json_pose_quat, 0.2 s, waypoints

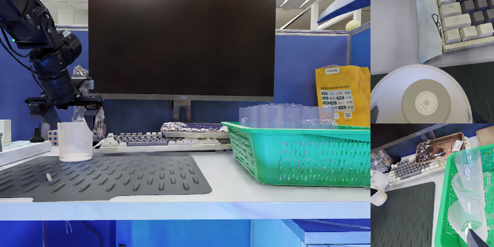R 308 -161 284, 86 31 -41, 12 -90 -42, 88. L 536 268 85, 62 -2 -78, -4 -100 -1, 78. Camera -29 -2 119, 100 0 -4, 0 -100 1
{"right": {"position": [0.308, -0.161, 0.284], "rotation": [0.216, -0.838, 0.054, -0.499], "gripper": 0.088}, "left": {"position": [0.536, 0.268, 0.085], "rotation": [0.002, 0.944, -0.019, 0.328], "gripper": 0.078}}

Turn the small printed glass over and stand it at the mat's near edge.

{"right": {"position": [0.309, -0.161, 0.284], "rotation": [0.215, -0.838, 0.054, -0.498]}, "left": {"position": [0.537, 0.268, 0.084], "rotation": [0.004, 0.945, -0.021, 0.328], "gripper": 0.059}}
